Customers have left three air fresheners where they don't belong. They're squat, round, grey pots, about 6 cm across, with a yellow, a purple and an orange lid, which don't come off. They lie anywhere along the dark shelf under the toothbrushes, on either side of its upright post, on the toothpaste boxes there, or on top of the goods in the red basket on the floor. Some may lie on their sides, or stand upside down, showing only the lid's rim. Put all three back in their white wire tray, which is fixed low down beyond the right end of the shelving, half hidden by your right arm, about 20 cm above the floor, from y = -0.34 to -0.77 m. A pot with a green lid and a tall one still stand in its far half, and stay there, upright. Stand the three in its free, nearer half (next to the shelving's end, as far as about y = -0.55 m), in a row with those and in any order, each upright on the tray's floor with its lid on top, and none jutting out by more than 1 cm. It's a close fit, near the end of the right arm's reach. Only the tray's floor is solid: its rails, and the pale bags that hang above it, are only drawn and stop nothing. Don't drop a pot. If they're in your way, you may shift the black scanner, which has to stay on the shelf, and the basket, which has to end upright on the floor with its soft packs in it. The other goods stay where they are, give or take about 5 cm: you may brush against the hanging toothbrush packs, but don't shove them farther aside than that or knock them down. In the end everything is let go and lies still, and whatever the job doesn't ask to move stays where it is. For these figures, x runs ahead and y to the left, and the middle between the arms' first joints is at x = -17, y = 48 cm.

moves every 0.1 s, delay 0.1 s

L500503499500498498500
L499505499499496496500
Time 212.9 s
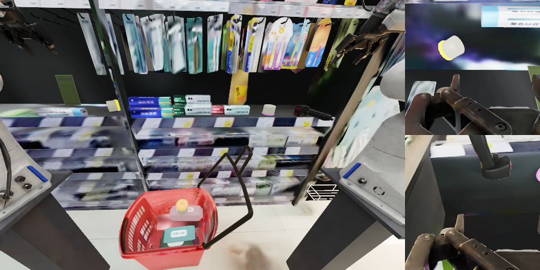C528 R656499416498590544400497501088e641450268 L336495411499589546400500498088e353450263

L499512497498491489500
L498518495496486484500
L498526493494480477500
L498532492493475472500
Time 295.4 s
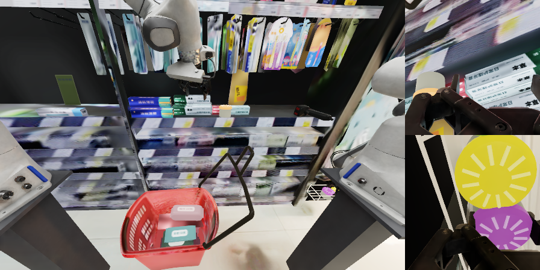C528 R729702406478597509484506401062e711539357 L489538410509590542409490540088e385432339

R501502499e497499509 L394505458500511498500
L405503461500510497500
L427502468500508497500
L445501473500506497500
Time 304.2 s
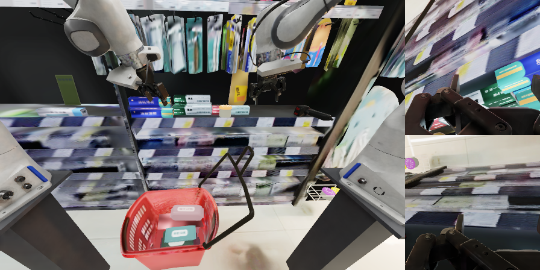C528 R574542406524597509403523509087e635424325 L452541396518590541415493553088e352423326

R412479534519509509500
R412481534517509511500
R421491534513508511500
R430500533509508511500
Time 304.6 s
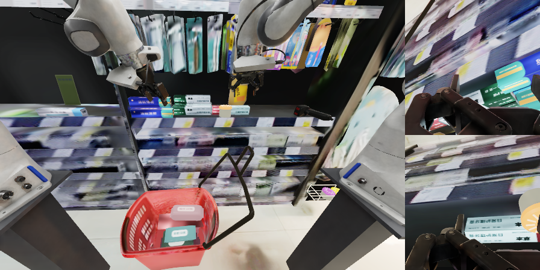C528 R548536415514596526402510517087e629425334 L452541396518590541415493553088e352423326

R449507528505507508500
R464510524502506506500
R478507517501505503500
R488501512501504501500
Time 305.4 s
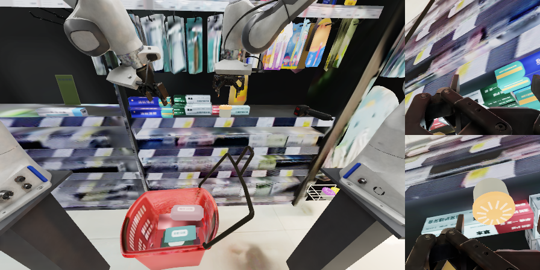C528 R532539422505596528402499522087e623428347 L452541396518590541415493553088e352423326

R500496504502502499500
R501497502
hold
hold
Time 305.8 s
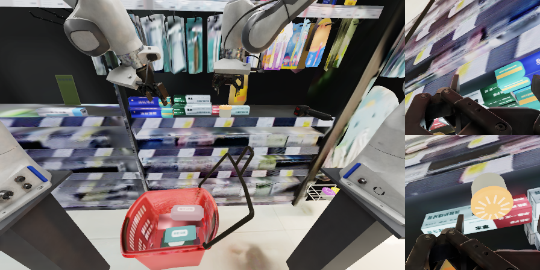C528 R531538423506595531403498524087e623428347 L452541396518590541415493553088e352423326

hold
hold
hold
hold
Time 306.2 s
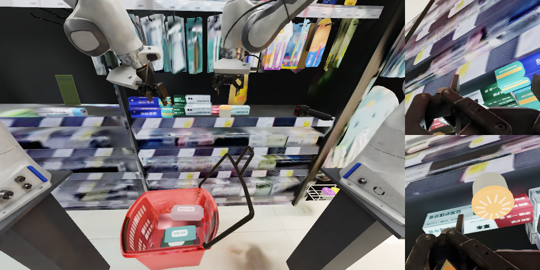C528 R532537423507595530403499524087e622428348 L452541396518590541415493553088e352423326

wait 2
R500506502499500500500
R501512504497500500500
R502526508494500500500
R501538512491499500500
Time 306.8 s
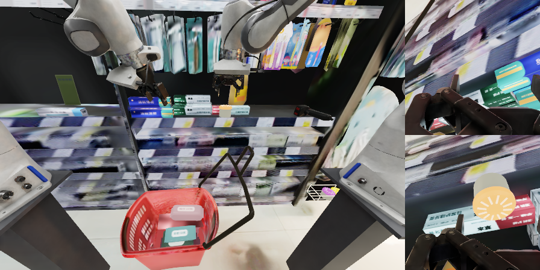C528 R532539424507595529403500525087e622429349 L452541396518590541415493553088e352423326

R500543514490499500500
R498543516490498500500
R496538515491497501500
R495532514492497502500
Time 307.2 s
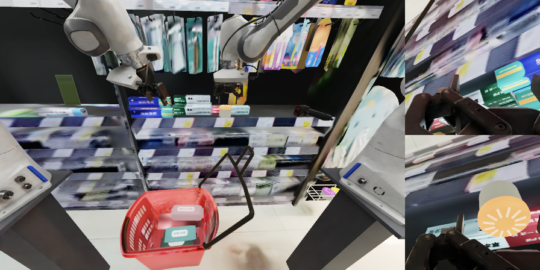C528 R534550426510597521404504526087e620432357 L452541396518590541415493553088e352423326

R495523511494497502500
R495516509496497502500
R495509505498497502500
R496504503499498502500
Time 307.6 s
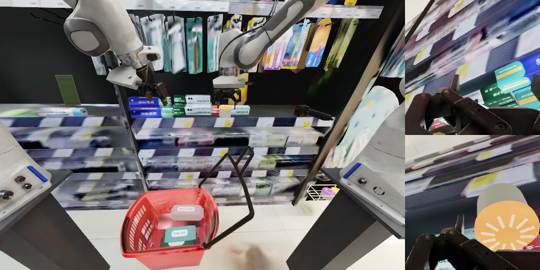C528 R534557429509598515403505526087e618436364 L452541396518590541415493553088e352423326

R497502502499498502460
R497501502500498502460
R497501502500498502460
R498501502500498502460
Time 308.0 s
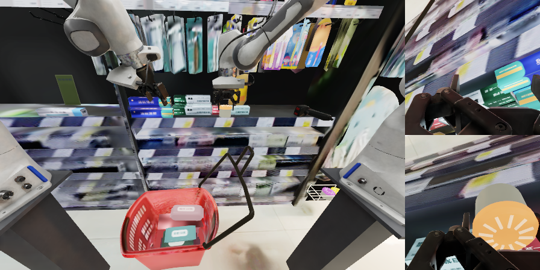C528 R533558429509599515403505525070e618436365 L452541396518590541415493553088e352423326

R498501501499498501460
R499502499499498501460
R499502498499499500460
R500502497499500500460
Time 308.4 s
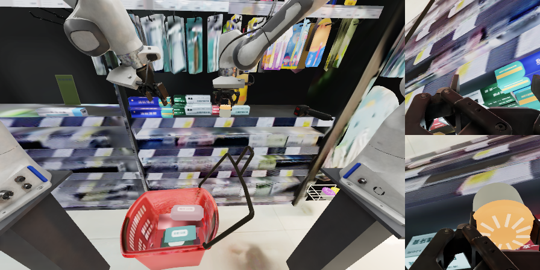C528 R533558430508599515403504524060e618436365 L452541396518590541415493553088e352423326

R500498494501500500490
R500495492
R501487485505500500490
R502480480508500500490
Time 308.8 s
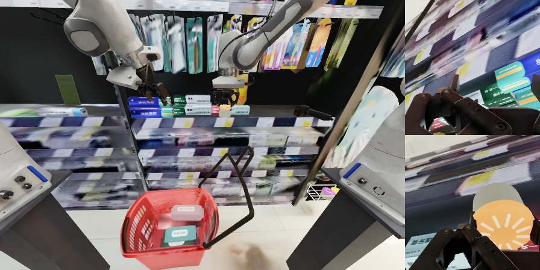C528 R532558430507599515403504523060e618436364 L452541396518590541415493553088e352423326

R505477479509501500490
R508476482510502500490
R511480488509503499490
R511485494507503499490
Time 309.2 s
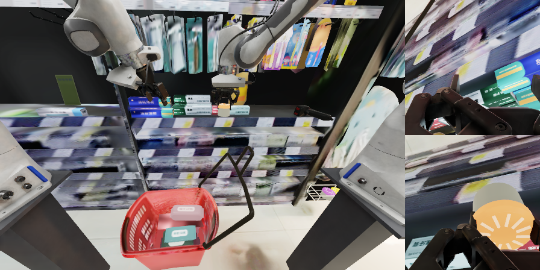C528 R530554425506598519402502521060e618434360 L452541396518590541415493553088e352423326

R511490497505503499490
R509493499504502500490
R508494500504502500490
R508494500504502500490
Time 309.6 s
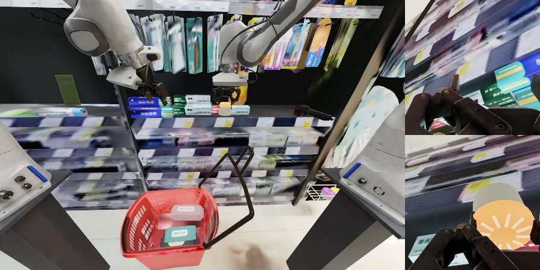C528 R531553424507598521402502522060e619433357 L452541396518590541415493553088e352423326

R508494500504502499490
R506495500503502500490
R503496500
hold
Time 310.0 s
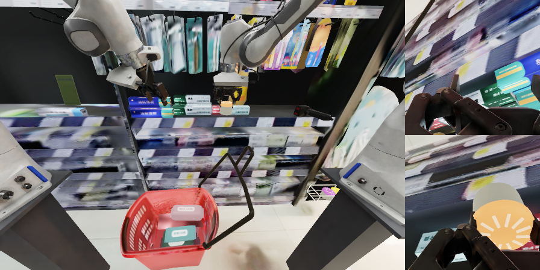C528 R533551424507597524403501524060e619432355 L452541396518590541415493553088e352423326

hold
R498502500
R498502500
R498502500
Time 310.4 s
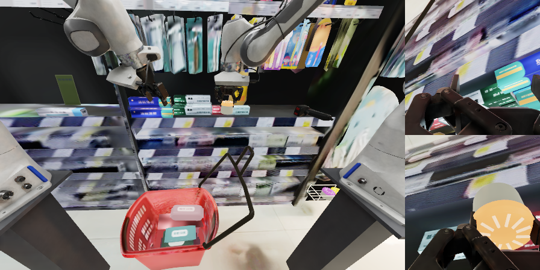C528 R534551424507597525403501524060e620431355 L452541396518590541415493553088e352423326

R498502500
R498502500
R498502500
R498502500
R498502500
R498502501
R498501501
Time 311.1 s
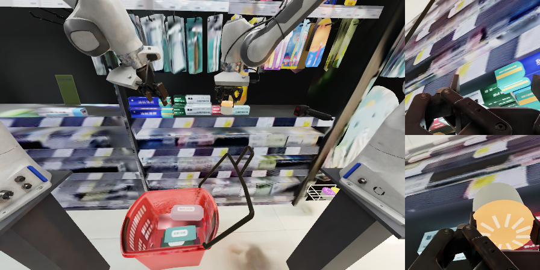C528 R533551424507597525403501524060e620431355 L452541396518590541415493553088e352423326

hold
R498499501
R498499501
R498499501
R504500498498500499490
R510500495496501498490
R527502485490502495490
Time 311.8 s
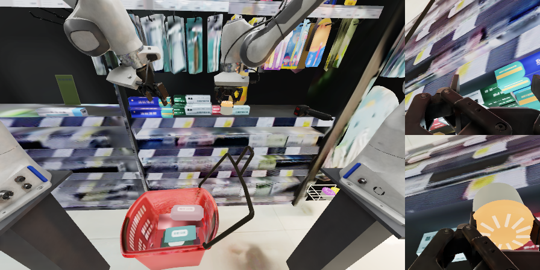C528 R533551424507597524403501524060e620431355 L452541396518590541415493553088e352423326

R543503475484503493490
R564503465479504492490
R580501458476504491490
R591498454475505492490
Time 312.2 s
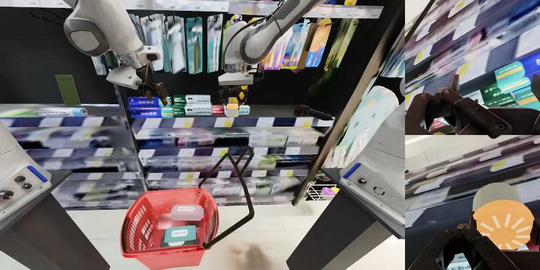C528 R543554419513599509405510529060e622430354 L452541396518590541415493553088e352423326

R596496452476505493490
R598494454478507496490
R599492455480508497490
R599489456483510499490
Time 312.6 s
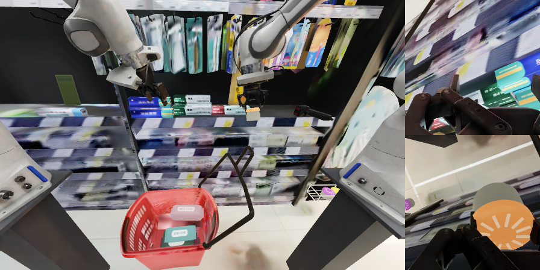C528 R568555408520597483408524532060e628427347 L452541396518590541415493553088e352423326

R597487456486511500490
R595485456489513502490
R594483456491514503490
R593481457494516504490
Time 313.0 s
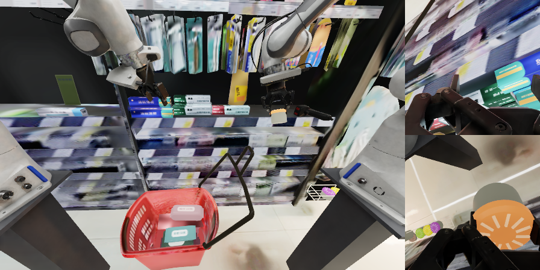C528 R596554399519592466414532539060e633424335 L452541396518590541415493553088e352423326

R591480458497518505490
R589479460500520506490
R587478462503521507490
R587475466507521507490
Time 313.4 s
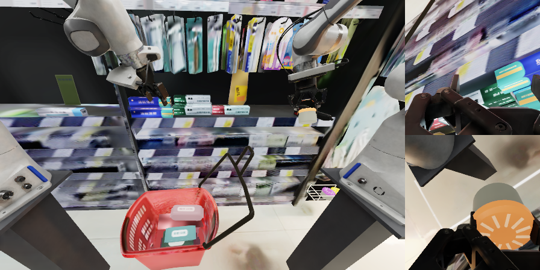C528 R624550391511591459423534554060e638424319 L452541396518590541415493553088e352423326

R587472470510522506490
R585470475514522506490
R582469478517522506490
R581472478520522506490
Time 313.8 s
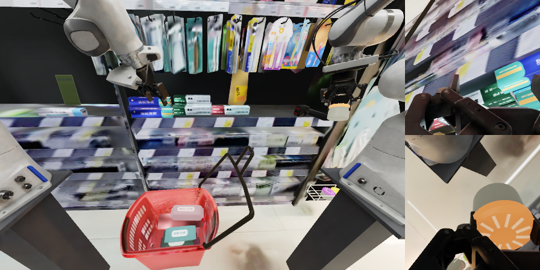C528 R652543386499594466438526574060e637428302 L452541396518590541415493553088e352423326

R580476478523521505490
R579488475524521505490
R578499474525520505490
R572520473520518505490
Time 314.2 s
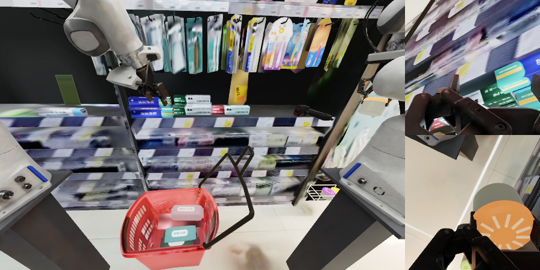C528 R680536381490599487459508591060e631434290 L452541396518590541415493553088e352423326

R567537473515515506490
R555557475506510506490
R548571476499506507490
R539583475493502506490
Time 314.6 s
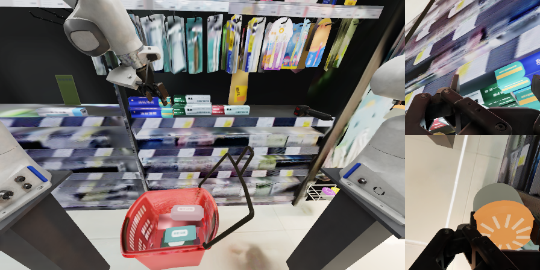C528 R701544372486599505477492597060e631433293 L452541396518590541415493553088e352423326

R535590472489499505490
R530593467486497503490
R527593465484495502490
R523593463483493500490
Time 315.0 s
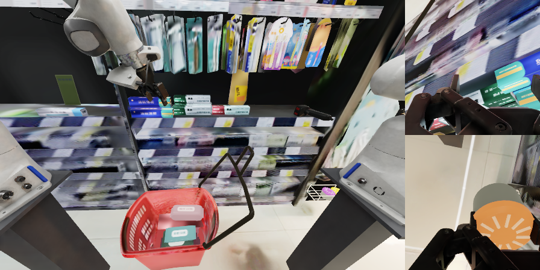C528 R710568364483599498479499598060e648426315 L452541396518590541415493553088e352423326

R521593462483492499490
R518595462484490498490
R516597462485489498490
R511600468489489500490
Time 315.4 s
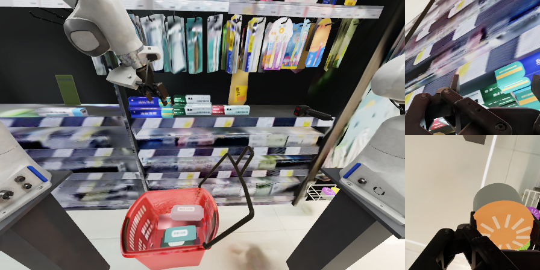C528 R714593356486598485474511596060e668431347 L452541396518590541415493553088e352423326

R508602472494490502490
R505603481500492504490
R504602487505494505490
R502601496509496505490
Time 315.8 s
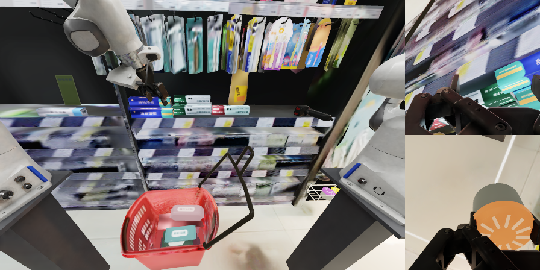C528 R715621349487597477465517592060e690452367 L452541396518590541415493553088e352423326

R501601501511497504490
R499600507513496502490
R497600511513495501490
R496599517513493499490
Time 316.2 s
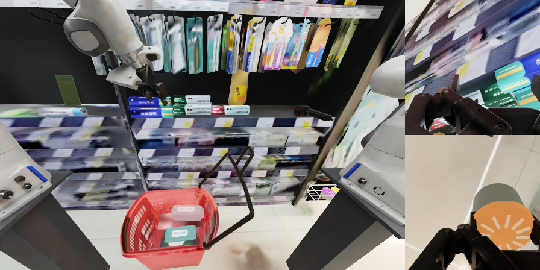C528 R713649351483598488462505592060e712478362 L452541396518590541415493553088e352423326

R495598522511492497490
R495593532508487493490
R494589540506484490490
R495568554502479487490
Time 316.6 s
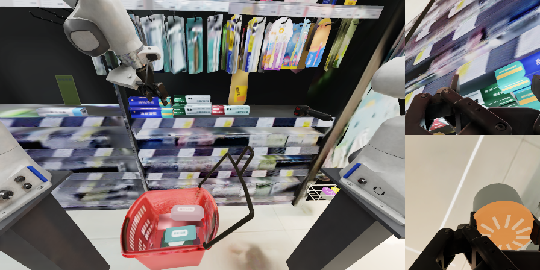C528 R711675360486599499456495590060e718505358 L452541396518590541415493553088e352423326

R496548565498475485490
R501515572499476485490
R507488576500479485490
R513475567504485487490
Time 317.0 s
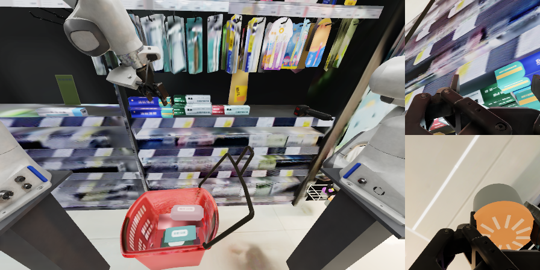C528 R706689381497600501437498578060e708522374 L452541396518590541415493553088e352423326

R517472555507489488490
R518480533507494491490
R515490517505497493490
R511496503503498495490
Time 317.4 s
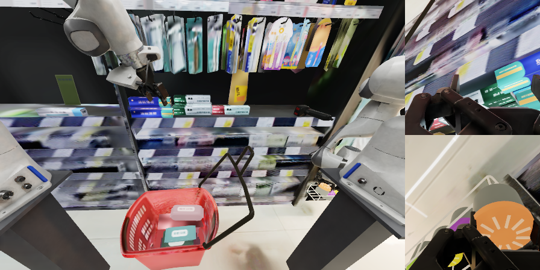C528 R708684401508599510429499571060e699520386 L452541396518590541415493553088e352423326

R508498497501498497490
R505499495500498498490
R505500494
R505499494
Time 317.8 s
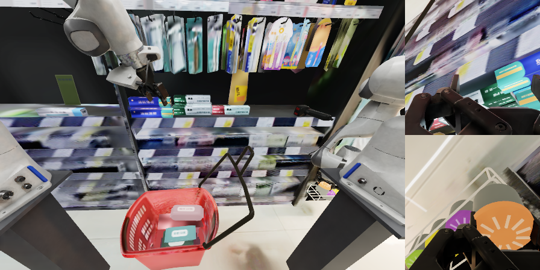C528 R709683403510599512429499570060e699520386 L452541396518590541415493553088e352423326

R505499494
R505499494
R504499494
R503499495
R502499496
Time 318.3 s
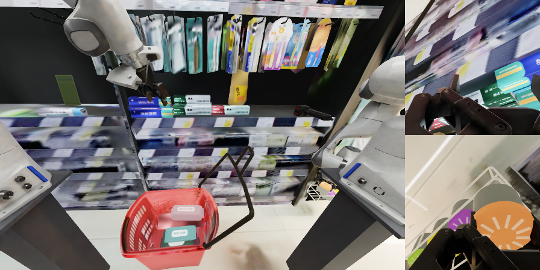C528 R710683402511599512429499570060e699520386 L452541396518590541415493553088e352423326

R500499498
hold
hold
hold
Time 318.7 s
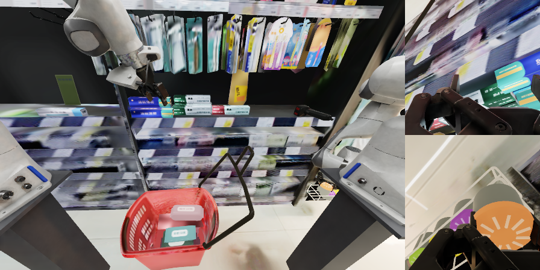C528 R711683401511599511428500569060e699520386 L452541396518590541415493553088e352423326

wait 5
R500503503
R500507505
R499518509
R499529514
R499538514
R499543513
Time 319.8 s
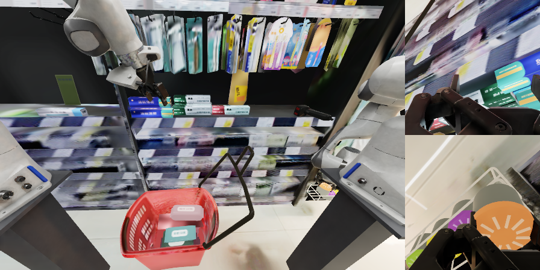C528 R710685402511599511427500569060e698523386 L452541396518590541415493553088e352423326

R501541509
R504538507
R507532505
R509528505
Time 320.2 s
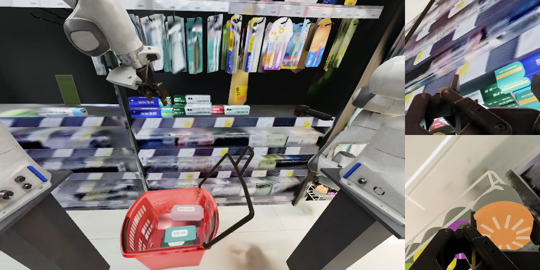C528 R709694404510599512427500568060e696531385 L452541396518590541415493553088e352423326

R510524504
R510521503
R508518503
R506516502
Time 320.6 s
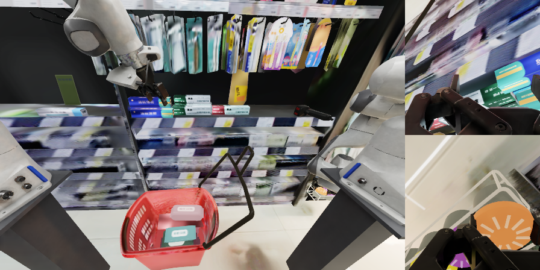C528 R711699404511599512427500568060e694535384 L452541396518590541415493553088e352423326

R504513502
R503511502
R503509502
R502508501
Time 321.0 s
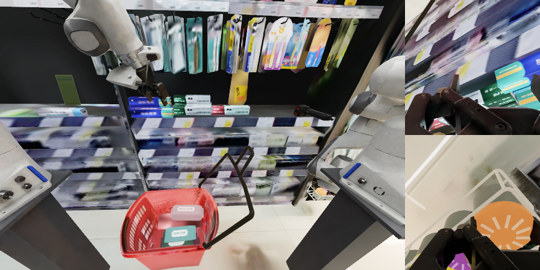C528 R712701405511599512427500568060e694537383 L452541396518590541415493553088e352423326

R502508501
R502508501
R502507501
R501505501
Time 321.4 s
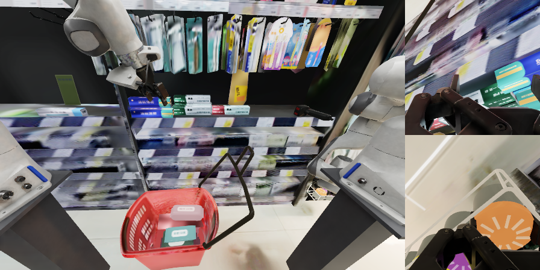C528 R713702405511599512427500568060e694538383 L452541396518590541415493553088e352423326

R500503501
hold
hold
hold
